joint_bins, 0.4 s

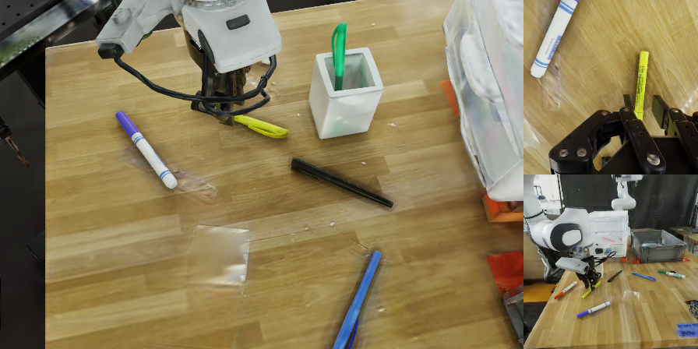R joints 10 29 2 -135 -3 167 -8, 491 104 29, 1 0 -100, -35 94 0, 30. Camera 759 -133 539, -30 33 -89, 74 67 0

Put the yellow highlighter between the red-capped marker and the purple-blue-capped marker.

126 92 130 121 132 99 124 86
